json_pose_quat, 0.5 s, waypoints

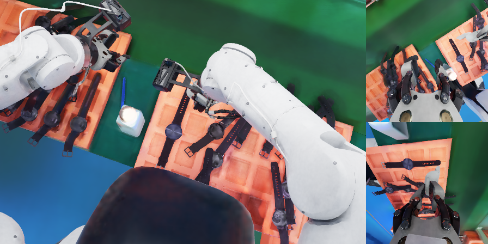R 449 45 152, 1 24 -97, 100 -6 0, 9. L 473 255 222, 51 -29 -81, -50 -87 0, 39. Camera 146 -20 1218, 21 7 -97, 33 -94 0
{"right": {"position": [0.449, 0.045, 0.152], "rotation": [0.086, -0.723, -0.680, -0.088], "gripper": 0.009}, "left": {"position": [0.473, 0.255, 0.222], "rotation": [0.078, 0.919, -0.245, 0.298], "gripper": 0.039}}

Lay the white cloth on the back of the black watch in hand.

{"right": {"position": [0.429, 0.082, 0.115], "rotation": [0.082, -0.754, -0.644, -0.094], "gripper": 0.000}, "left": {"position": [0.474, 0.255, 0.222], "gripper": 0.040}}
